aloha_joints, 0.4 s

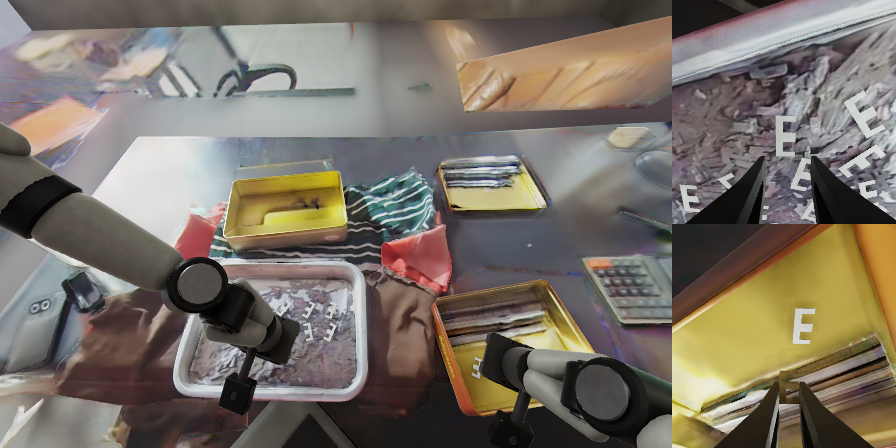R joints -61 25 -92 -62 -81 -29 -13, 521 -148 60, 28 10 -96, -30 95 1, 12. L joints -48 62 -96 -115 -53 1 -49, 274 166 44, -1 0 -100, -42 91 0, 29. Torso joints 720. Base. Camera 280 -4 590, 42 41 -81, 67 -74 -3
[-0.836, 1.081, -1.679, -2.007, -0.925, 0.025, -0.849, 0.32, -1.070, 0.440, -1.606, -1.081, -1.417, -0.505, -0.225, 0.14, 0.720, 0.000, 0.000, 0.000]

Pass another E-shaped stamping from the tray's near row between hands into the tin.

[-0.824, 1.072, -1.683, -1.994, -0.935, 0.029, -0.842, 0.32, -1.046, 0.403, -1.589, -1.025, -1.419, -0.529, -0.232, 0.00, 0.720, 0.000, 0.000, 0.000]
